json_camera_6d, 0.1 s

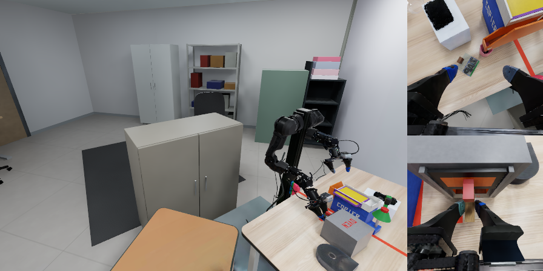R 636 433 1004, 34 86 -37, -90 18 -40, 18. L 883 234 1236, 10 95 -30, -99 6 -12, 94. Camera 843, 0 -92 -39
{"right": {"position": [0.636, 0.433, 1.004], "rotation": [0.278, -0.468, -0.839, -0.899, 0.182, -0.399], "gripper": 0.018}, "left": {"position": [0.883, 0.234, 1.236], "rotation": [0.100, -0.305, -0.947, -0.990, 0.063, -0.125], "gripper": 0.094}}

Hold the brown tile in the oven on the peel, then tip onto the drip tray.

{"right": {"position": [0.627, 0.428, 1.021], "rotation": [0.283, -0.461, -0.841, -0.898, 0.181, -0.401], "gripper": 0.004}, "left": {"position": [0.884, 0.234, 1.236], "rotation": [0.100, -0.304, -0.948, -0.990, 0.063, -0.124], "gripper": 0.095}}
